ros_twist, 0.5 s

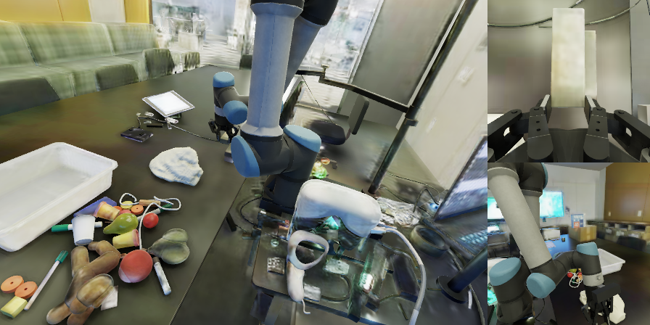R 307 -236 120, 0 -34 -94, -100 -1 0, 40. Camera 39 666 592, 15 -84 -53, -95 -27 15

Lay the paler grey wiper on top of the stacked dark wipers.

twist: {linear: {x: -0.046, y: -0.011, z: -0.057}, angular: {x: 0.00, y: 0.00, z: 0.00}}
gripper: {position: 0.000}
